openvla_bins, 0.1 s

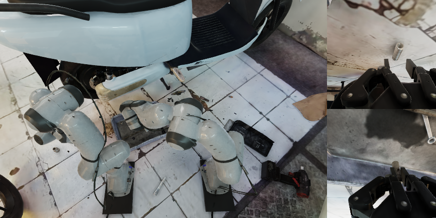R -173 44 1286, -32 5 95, -77 57 -29, 17. L -621 77 1288, 22 -28 93, -96 -24 15, 41. Camera 1208, -1 -47 -88

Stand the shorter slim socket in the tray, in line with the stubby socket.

128 129 130 128 128 128 1 128 128 130 128 128 128 119
